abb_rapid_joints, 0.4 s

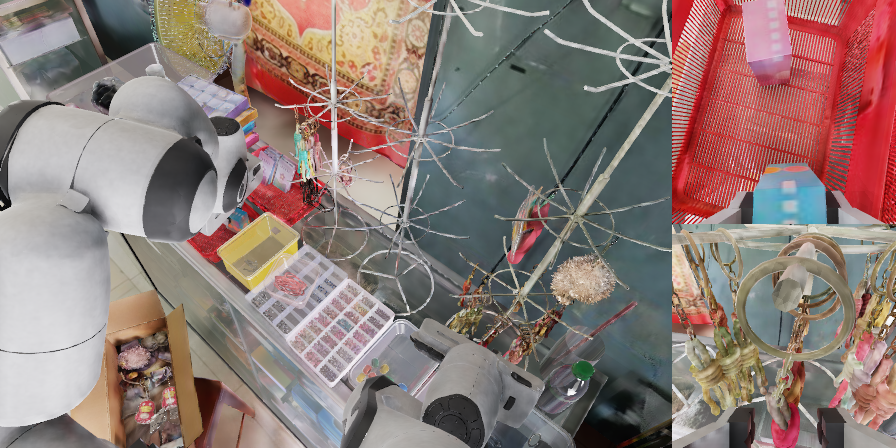R joints 65 36 -24 -128 40 204 44, 545 24 158, 73 12 -67, 16 -99 0, 35. L joints 13 35 20 -119 -9 154 -20, 488 639 65, -3 13 -99, 98 21 0, 27. Camera 147 -3 888, 46 42 -78, 68 -74 0
T_ROB_R: MoveAbsJ [65.3,35.6,-24.1,-127.7,39.7,204.5,43.5], vmax, fine, tool0;
T_ROB_R: g_MoveTo 35.3;
T_ROB_L: MoveAbsJ [12.9,34.8,19.8,-119.2,-9.2,154.2,-20.0], vmax, fine, tool0;
T_ROB_L: g_MoveTo 27.2;

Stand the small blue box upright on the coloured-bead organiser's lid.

T_ROB_R: MoveAbsJ [65.3,35.6,-24.1,-127.7,39.8,204.5,43.5], vmax, fine, tool0;
T_ROB_R: g_MoveTo 34.9;
T_ROB_L: MoveAbsJ [6.9,16.0,25.1,-131.8,0.6,150.1,-17.8], vmax, fine, tool0;
T_ROB_L: g_MoveTo 23.5;
